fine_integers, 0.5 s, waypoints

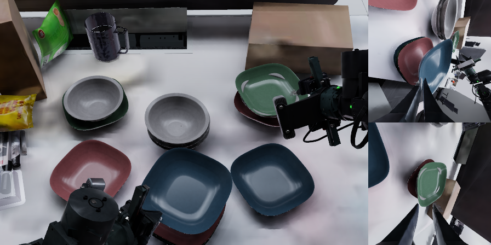R 499 -239 112, 65 28 -70, 65 27 71, 30. L 261 49 106, 57 -54 -62, 47 -41 78, 6. Camera 7 0 708, 60 0 -80, -3 -100 -2
49902,-23880,11187,14195,21344,8913,2981,26145,4942,10557,20761,9245,4148,584

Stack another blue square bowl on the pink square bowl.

50484,-22674,7245,14644,20676,8565,2988,26165,5265,6664,20782,9338,3985,0
